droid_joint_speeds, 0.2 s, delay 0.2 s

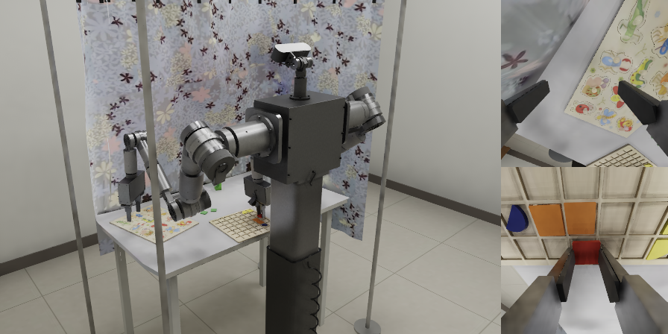R joints 141 -100 -146 -88 41 126 -16, 256 -56 25, -1 -11 -99, 100 -5 0, 23. L joints -119 -101 92 -105 14 133 -38, 467 428 100, 3 2 -100, 65 -76 0, 80. Camera -1029 1088 868, 72 -61 -34, -64 -76 0

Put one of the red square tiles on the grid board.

[0.04, 0.01, -0.03, 0.00, 0.05, -0.01, 0.03, 0.84, 0.00, 0.00, 0.00, 0.00, 0.00, 0.00, 0.00, 0.00]
